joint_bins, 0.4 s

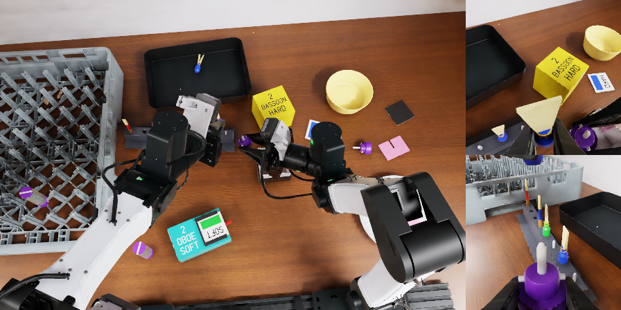R joints 13 101 31 51 -48 -14, 350 -37 125, 45 87 -21, 89 -46 0, 29. L joints -27 81 50 2 9 -4, 368 23 201, 68 -55 -49, -55 -82 16, 13. Camera 21 11 915, 36 -2 -93, -8 -100 -1

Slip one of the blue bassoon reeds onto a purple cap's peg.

129 130 128 133 125 130 0 127 129 126 131 127 127 0
